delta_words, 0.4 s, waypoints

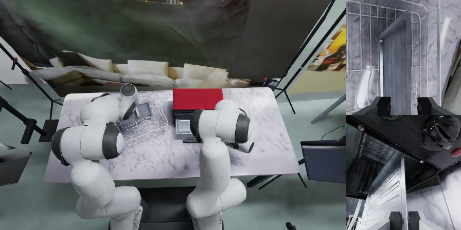R 230 1157 555, -67 45 58, 55 83 -1, 8. L -255 1051 668, -12 96 27, -38 -29 88, 28. Camera 1241, 0 87 50, 100 0 0

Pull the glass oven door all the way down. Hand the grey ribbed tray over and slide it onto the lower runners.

R right 2 away 18 cw 1 close 8 L up 1 tipaway 0 open 2
